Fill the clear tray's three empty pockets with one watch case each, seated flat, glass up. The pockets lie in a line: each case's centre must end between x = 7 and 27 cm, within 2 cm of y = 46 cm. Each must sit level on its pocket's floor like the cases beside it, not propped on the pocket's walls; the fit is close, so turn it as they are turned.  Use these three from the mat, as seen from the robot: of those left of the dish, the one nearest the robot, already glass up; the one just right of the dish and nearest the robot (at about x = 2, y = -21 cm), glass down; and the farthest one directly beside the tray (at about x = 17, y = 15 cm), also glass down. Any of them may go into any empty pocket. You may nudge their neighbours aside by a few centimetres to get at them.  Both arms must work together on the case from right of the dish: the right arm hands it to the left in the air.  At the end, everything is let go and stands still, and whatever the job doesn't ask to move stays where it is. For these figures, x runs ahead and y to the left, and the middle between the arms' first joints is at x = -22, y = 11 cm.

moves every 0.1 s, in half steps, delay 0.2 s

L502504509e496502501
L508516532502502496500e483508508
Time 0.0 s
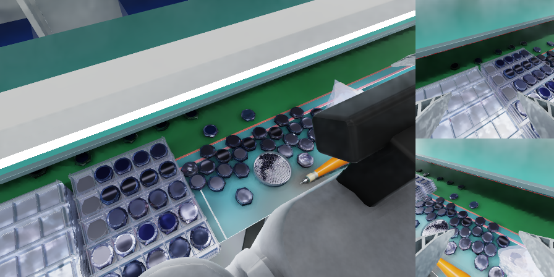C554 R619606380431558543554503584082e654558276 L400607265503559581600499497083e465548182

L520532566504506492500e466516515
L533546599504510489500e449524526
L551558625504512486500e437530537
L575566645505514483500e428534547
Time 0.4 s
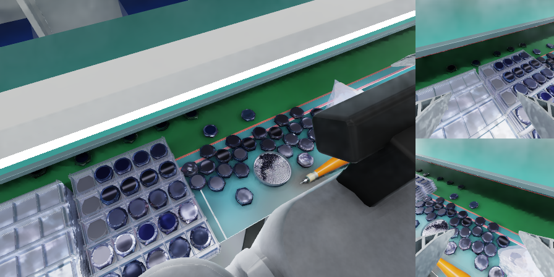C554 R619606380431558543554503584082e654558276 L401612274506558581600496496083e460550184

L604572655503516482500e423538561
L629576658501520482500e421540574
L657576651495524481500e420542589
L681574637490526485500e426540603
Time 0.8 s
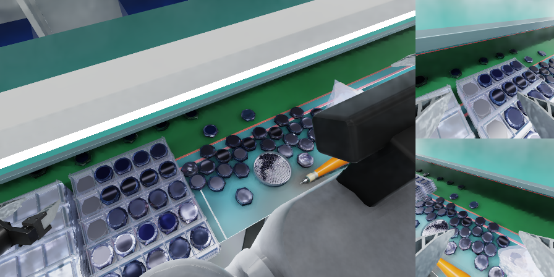C554 R619606380431558543554503584082e654558276 L417625303518555582598486488083e446557195

L700568616488528489500e433536612
L715568587484530490500e445534621
L720564555482532494500e456530625
L712554525483534501500e469522627
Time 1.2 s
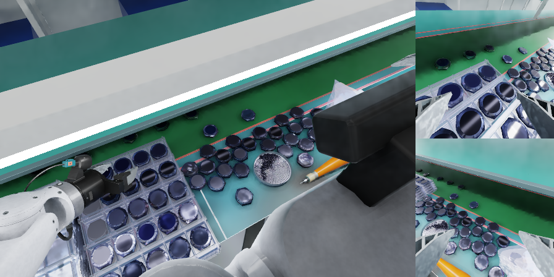C554 R619606380431558543554503584082e654558276 L452641330535558573593476474083e432564215

L696548499483534504500e480516626
L678546473483532508500e492512621
L653540457486532511500e502508611
L628534446487530513500e507506599
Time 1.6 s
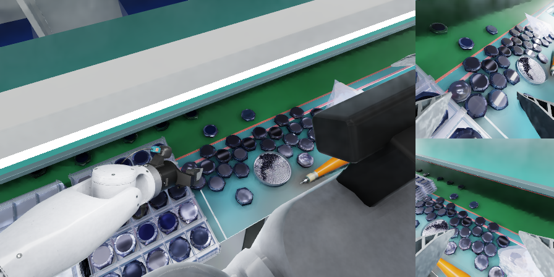C554 R619606380431558543554503584082e654558276 L492652334548567556587473459083e426569240

L598528447490526513500e512502585
L577520449492522512500e514500568
L551514462495516509500e512500550
L530508476497510505500e508500529
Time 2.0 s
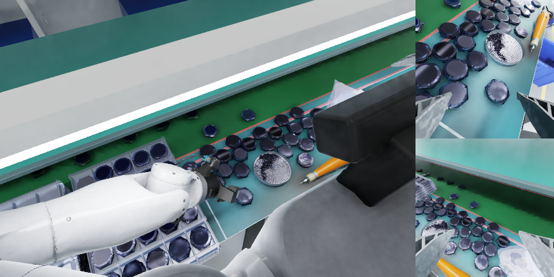C554 R619606380431558543554503584082e654558276 L515659324550576541580477445083e427570258

L513504490e503498513
L503500498
hold
hold
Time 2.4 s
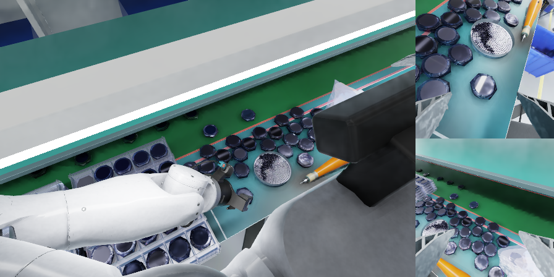C554 R619606380431558543554503584082e654558276 L520661320550579537578478441083e429570264

hold
R497510500497502500500e500502500
R491540495492506499500e500512497
R477580487485512497500e501524494
R463612479478514495500e498534491
R447632463474514493500e498542491
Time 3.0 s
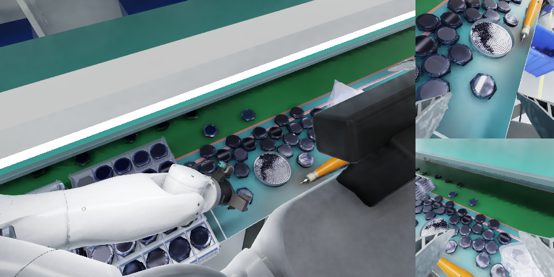C554 R618612380434561543558506581082e654560276 L520661320550579536578478441083e429570264

R433640451474512490500e497548493
R420636438474510487500e494552492
R411622433476504486500e493554495
R407602431480500485500e492554499
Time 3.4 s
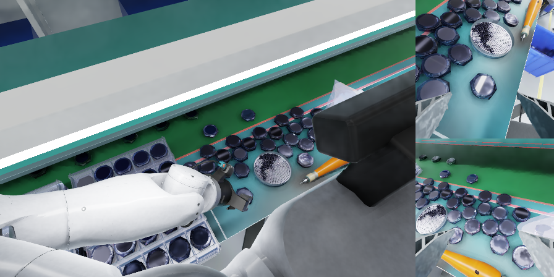C554 R609640372444574537567515572082e653568275 L520661320550579536578478441083e429570264

R410580436486496486500e492548499
R421556443491494489500e492542499
R439534459495494491500e492532499
R462516474e494520499
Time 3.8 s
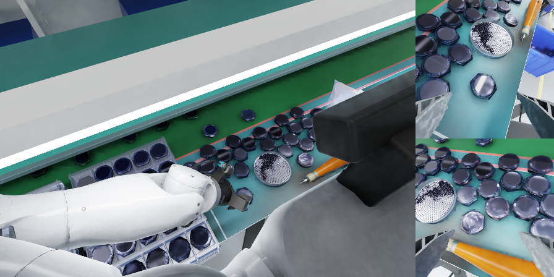C554 R593661358455585527570515570082e652577274 L520661320550579536578478441083e429570264

R481504492e499508498
R496500498
hold
hold
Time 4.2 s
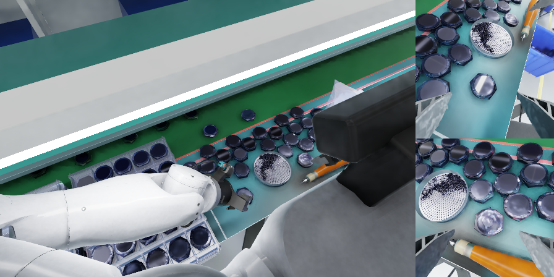C554 R586664353457587524569514571082e651581274 L520661320550579536578478441083e429570264

hold
R496512501502502496486 L507510502498496507488
R493522503503504490486 L511520504496492514488
R487526500503502490493 L522524503494494515493
R488514502503500495500 L517514499496498508500
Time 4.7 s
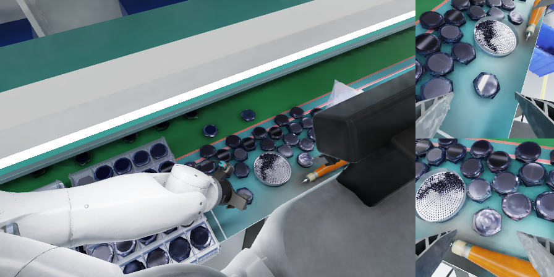C554 R587666354460588526570512570073e651582275 L520662321545581537580481444075e430571266

R491512502502500496500e505496519 L517514502496496508500
R494512502501502494500e507492522 L512522506493492513500
R496514498501500494500 L521522504493494513500
R495510497 L515514503497496510500
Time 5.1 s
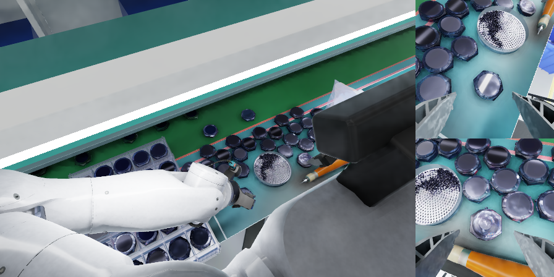C554 R585669355464589528572507569069e651584277 L522666321536586536584486448071e433574274

R494508499500500497500 L516514500496496508500
R497508502502502496500 L512518503495494509500
R494508502e505494519 L515516503496496511500
R493508501500500497500e506490523 L514514502496496511500
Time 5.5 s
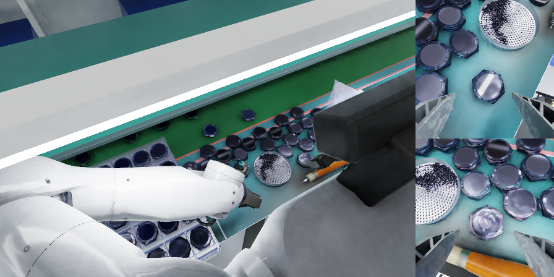C554 R585671354467590529572504569069e651584279 L524670322527590534588492452071e438578281

R498510497 L514512502496496508500
R497512500499500496500 L512512503497496505500
R497512502 L510512503498496504500
R496512501500502497500 L508510504498498504500
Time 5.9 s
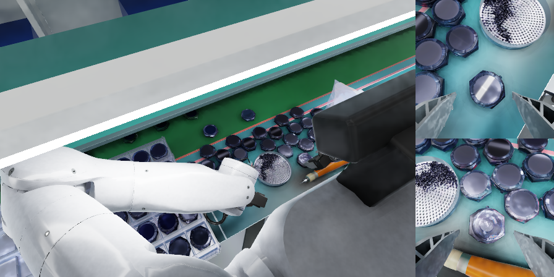C554 R584673354469591529573502568069e651583282 L526673323519593532589497455071e443581287

R497510502e505492522 L508510501
R497510502e507486525 L507508502
R501512502 L504510502
R502512499500498497500 L504510502498498501500
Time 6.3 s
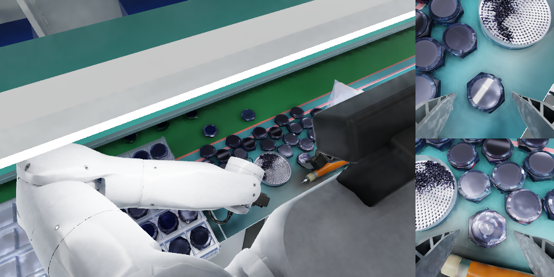C554 R583674355471591530574501567069e651584284 L527674323516593532590499456071e446582289

R498508501 L503510500
R497508502 L506508501
R498508504 L504508502
R498510504e502494519 L504508502
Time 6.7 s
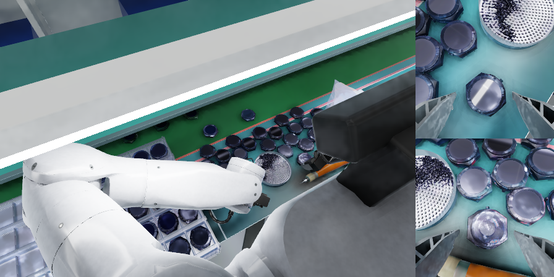C554 R583676355472591530573500568069e652584287 L527676324515594531590500457071e447583290

R498510504e503492520 L504510502
R501510502 L506510501
R500510503 L506510501
R500508503 L503508500
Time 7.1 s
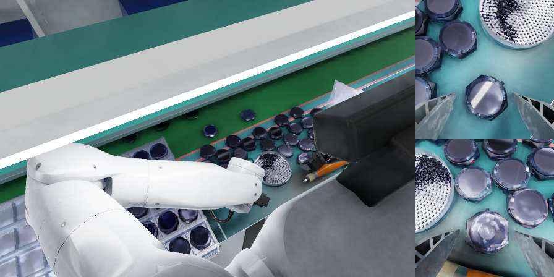C554 R582678356472591530573500568069e652583289 L527677324515594531590500457071e447584290

R498504501 L503504500
hold
hold
hold
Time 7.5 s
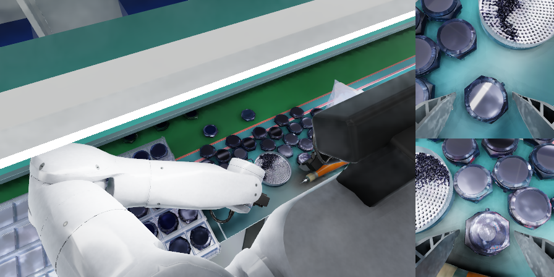C554 R582679356472591530573500568069e652584290 L527678325515594531590500457071e448585290

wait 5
R501500502500502500460 L500500500500500500460
R500500500500500500460 L500500500500500500460
R500500500500500500460 L500500500500500500460
R500500500500500500460 L500500500500500500460
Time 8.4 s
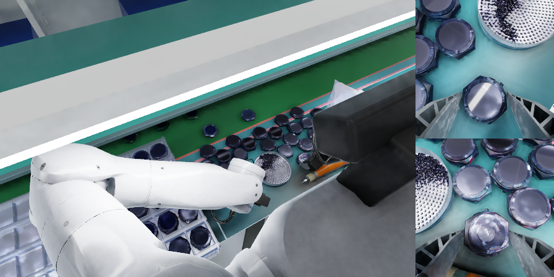C554 R582679356472591531573500568055e652584290 L528679325516594531590499457055e448585290

R500500500500500500460 L500500500500500500460
R500500500500500500460 L500500500500500500460
R500492500 L500494500
R500486500 L500486500
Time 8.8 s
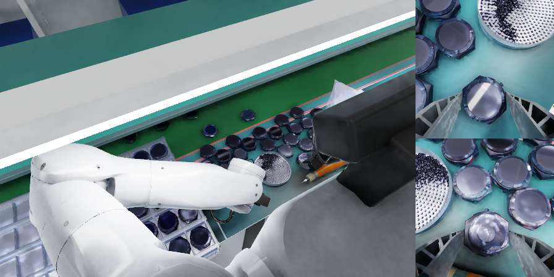C554 R582679356472591531573500568054e652584290 L528679325516594531590499457054e448585290

R499480498 L498482501
R499480498 L497480502
R500482497 L496480501502502499490
R500482497 L494480502503504498490
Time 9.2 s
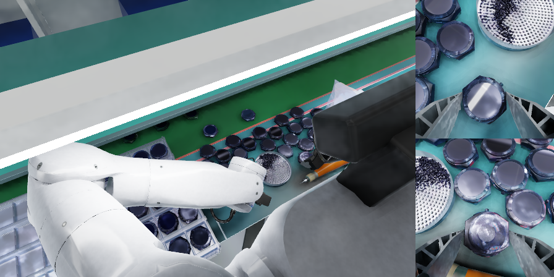C554 R582677356472591531573500568054e652583289 L528676324516594531590499457054e447584290

R500484497e505480503 L493476503503506498490
R499486498e506480508 L491472502502506496490
R502488499 L490468503502506496490
R502488499 L490468503502508496490
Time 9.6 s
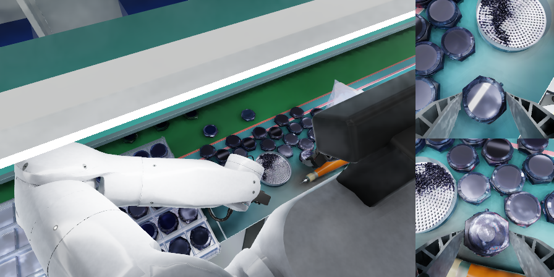C554 R582674356472591530574500568054e653581288 L527672324519593531589497455054e445581289

R500490497 L491468505502508493490
R500490497 L490468503503506495490
R500488497 L488470502502506496490
R500488500e505482506 L491474502502506496490
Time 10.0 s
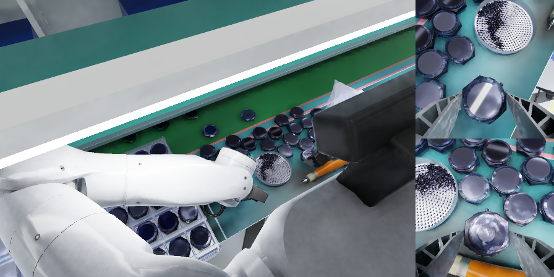C554 R583672356472591530573500568054e653579288 L526666324524592531586494450054e441576286

R499490498e505482509 L489476506503506498490
R502492499 L494478502502506496490
R499492498 L493478503
R499492498 L491480502503504498490
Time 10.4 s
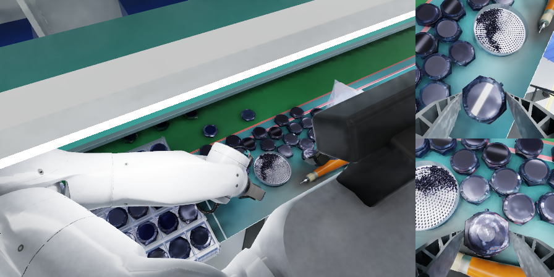C554 R583670355472591530574500568054e654577288 L525662324528591530584492446054e438572282

R499492498 L496480501502504496490
R500494500 L493484501500504497490
R500494500e503486507 L494486502
R499494498e503484510 L494486502502502499490
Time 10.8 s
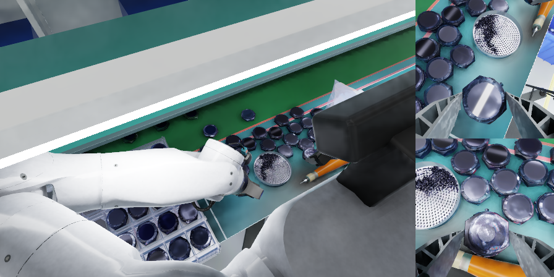C554 R583669355472591530573500568054e654576288 L524658323532590530582490444054e436570280

R499494498 L496486501
R499494498 L495488504502504499490
R500494500 L497488502
R499496498 L496490501
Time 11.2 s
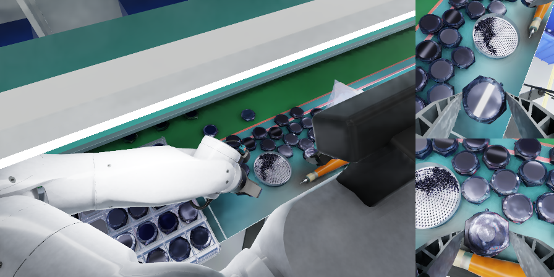C554 R583668355472591530574500568054e654574289 L523656323533590529581489442054e434568278

R498496501 L497490500502502499490
R498494501 L496490501
R498494501e502488506 L494488502502502499490
R499496498e503486507 L497488502
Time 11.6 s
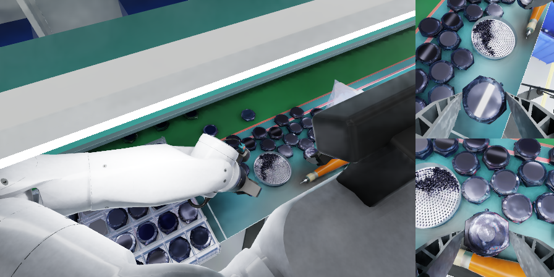C554 R584668355472591530573500568054e654574289 L523654323535589529580488441054e434567277

R500496497 L497490502502502499490
R499496498 L497490500
R500496500 L496488501502504499490
L498492501
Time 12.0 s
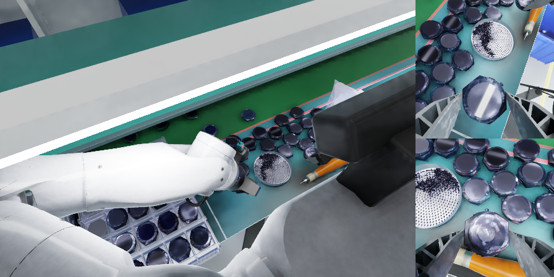C554 R583667355472591530573500568054e654573289 L523653323536589529579488440054e433566275

L497496502
hold
hold
hold
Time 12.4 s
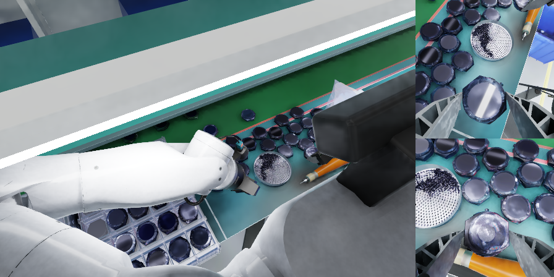C554 R584667355472591531573500568054e654572289 L522652324537588529578487439054e432565274

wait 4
L493500503e498500494
L470498514503496500490e490498478
L440498527507492502490e481498454
L407498534508488504490e475496430
L377498532508484507490e473496409
L349500523507480509490e475496392
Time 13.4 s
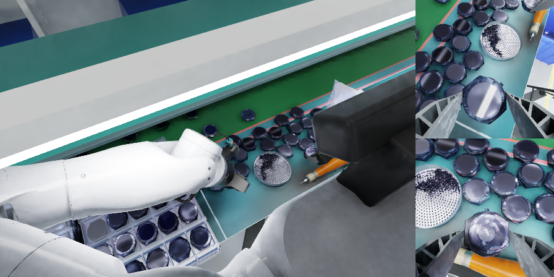C554 R584667355472591531573500568054e654572289 L514651327536588533579490440054e430565267

L330502505504478512490e482496378
L313504483501476514490e493496370
L307506460498472517490e506496367
L310508435494470518490e518498368
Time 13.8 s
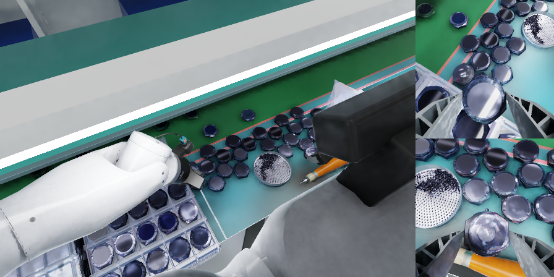C554 R584667355472591531573500568054e654572289 L484651329525588540586499449054e426564246

L324508410490470516490e530500374
L342510398488470514490e537500386
L368512393487472510490e541500404
L398512397486474508490e540500422
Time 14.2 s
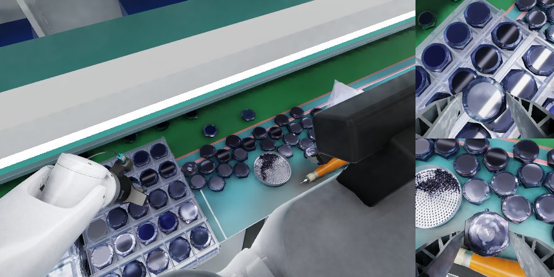C554 R584667355472591531573500568054e654572289 L447653315506592538594508466054e430564220

L425508419489480506490e533502443
L458502454497488502490e521502465
L482500481498494501490e509500485
L498500494
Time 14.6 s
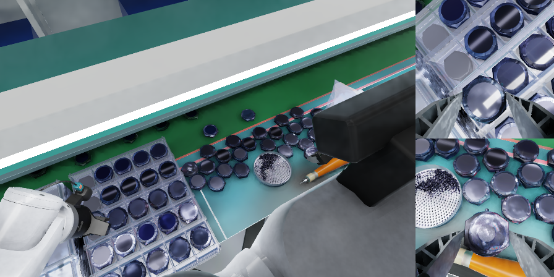C554 R584667355472591531573500568054e654572289 L428655297496595531597511479054e436564206

hold
hold
hold
L498512501498500504490
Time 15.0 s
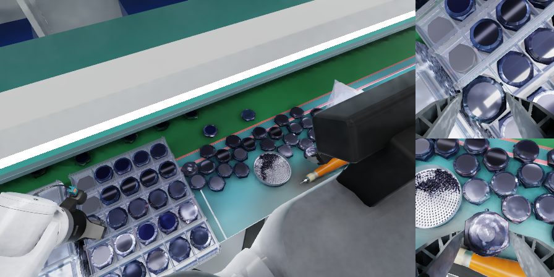C554 R584667355472591531573500568054e654572289 L427655295495595530598511481054e437564205

L497524502496500508490
L501528502493500508490
L504520499495500504490
L504516499
L502518499
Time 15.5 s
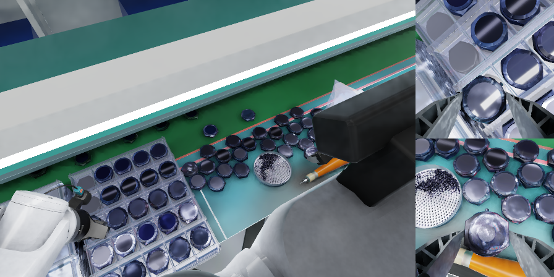C554 R584667355472591531573500568054e654572289 L426658296490596528597516481054e435564207

L507514499
L514508504
L511506504502502493490
L504508499506502485490
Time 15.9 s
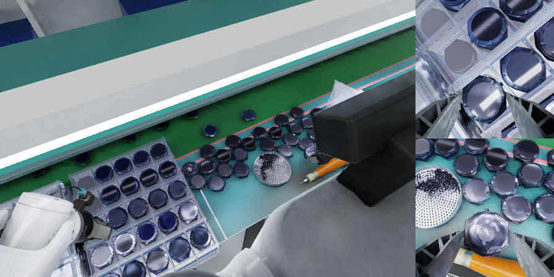C554 R584667355472591531573500568054e654572289 L427660296490596528597516481054e435564209

L503510498508500481490
L502508496508500481490
L502506496504500489514
L502504496500498497505
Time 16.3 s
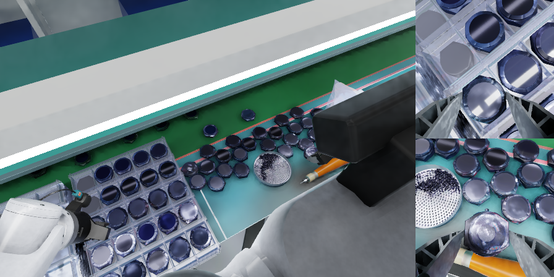C554 R584667355472591531573500568054e654572289 L427661297499595532598507481054e435564208

hold
L503502498
L503502498
hold
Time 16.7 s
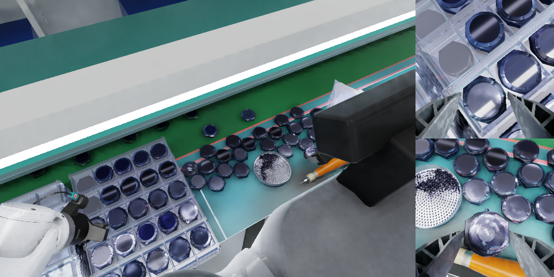C554 R584667355472591531573500568054e654572289 L427662296501594533598505481059e436564207

hold
L502494499
L500486497
L499476498502502499511
L496468498503500500511
L494470499501500502507
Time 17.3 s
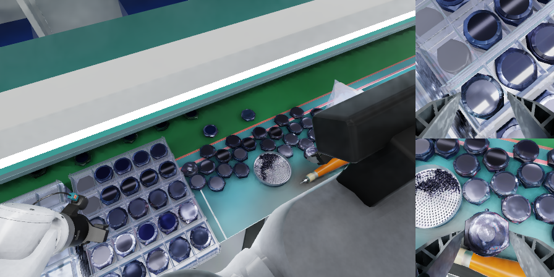C554 R584667355472591531573500568054e654572289 L428660295503595532598504481060e436564206

L497484502
L495492504
L497496502
L497496502
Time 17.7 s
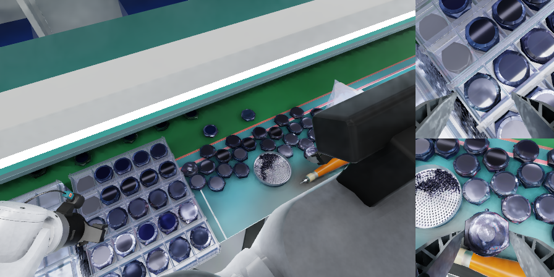C554 R584667355472591531573500568054e654572289 L428657294503595532598504481069e438564204

L497498502
L495498504
L497498502
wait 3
R497498505e501498504
R487490516507496502490e501492514
R472478535517488505490e502484532
R455468546521482507490e499478550
R432460549526476510490e497474567
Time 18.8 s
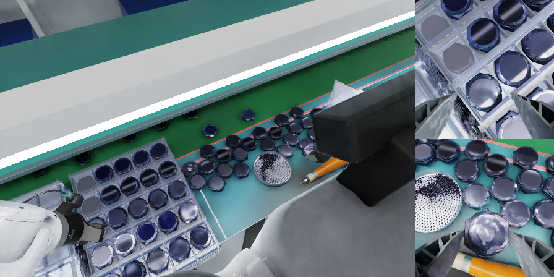C554 R582665357470589533572498569054e654571292 L428656295502594533598504481069e438564204

R405450548530470515490e490472580
R379444535527464522490e483476591
R350434517528458529490e472482599
R330426492526454536490e463490604
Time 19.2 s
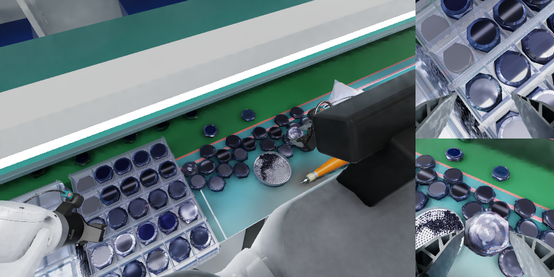C554 R565655368454577544560490580054e653567304 L428656295502594533598504481069e438564204

R315418461522452544490e452500607
R310408429516452552490e443510605
R316402398508452555490e435524598
R332388383503454559490e427532589
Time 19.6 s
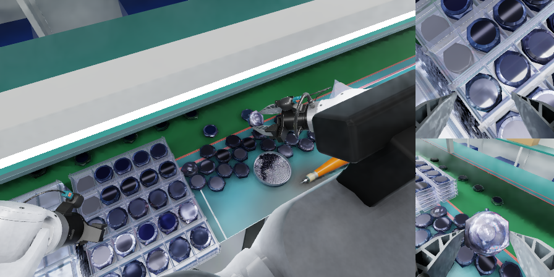C554 R530637365422550537536488593054e645565324 L428656295502594533598504481069e438564204

R354378371496456562490e426542577
R384374367490460562490e424548566
R412374373488464558490e426550551
R439380388485470555490e432550539
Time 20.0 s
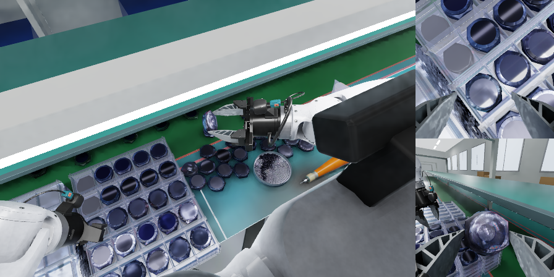C554 R498611342401509509509496600054e632571340 L428656295502594533598504481069e438564204

R462392408483476549490e438546529
R478414431484482538490e449540520
R487434452488486527490e463530512
R495460471492492516490e477520506
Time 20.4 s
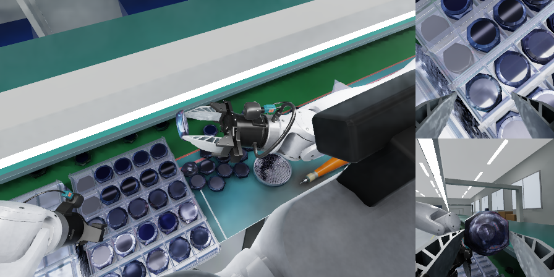C554 R487587321405471491489506599054e620580348 L428656295502594533598504481069e438564204

R498486488496496508490e490510503
R500498497
R498500501
hold
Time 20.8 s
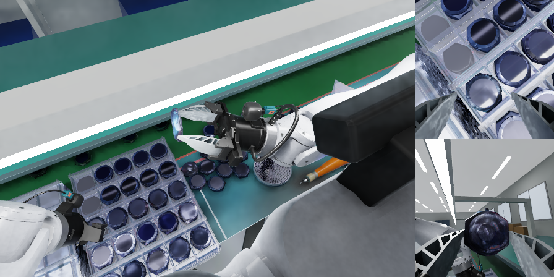C554 R486580316409461487483508598054e615584349 L428656295502594533598504481069e438564204

hold
L507500497502496496500e505502493
L532496485504488479500e518508475
L567492472509478457500e535518454
L600478481517468438500e555536438
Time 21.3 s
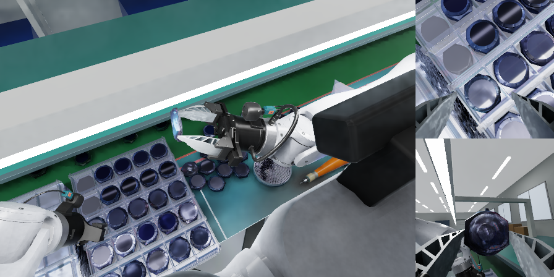C554 R486580316409461487483508598054e615584349 L429656294505594534598501483069e439565202

L632454505529464421500e570558434
L652416543545466405500e583582441
L653370573559470397500e592604458
L638324589570476395500e592620480
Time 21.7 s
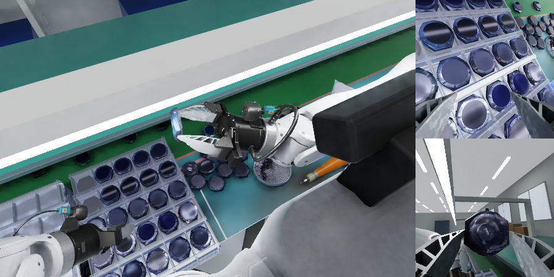C554 R486580316409461487483509598054e615584349 L453648294540575553589453499069e450574192

L609292585578484399500e589626506
L574284561579494406500e578620527
L542304533573498421500e564604541
L517346512558500441500e548578541
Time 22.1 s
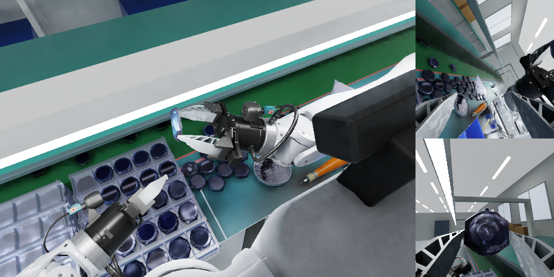C554 R486580316409461487483509598054e615584349 L479611310560499580535411472069e467595188

L506408501535502464500e529548530
L502464499514502486500e511520514
L500492500
hold
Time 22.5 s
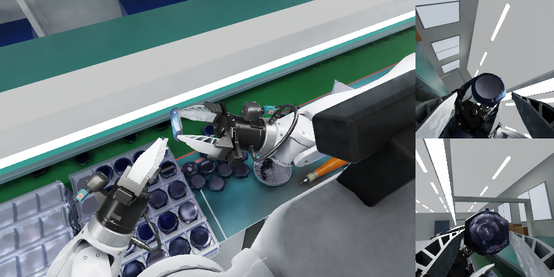C554 R486580316409460487483509598054e615584349 L483584312552452571504419442069e476609194

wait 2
L507492505497496500500
L513486513493494501500
L517482515491492502500
L510488510494494502500
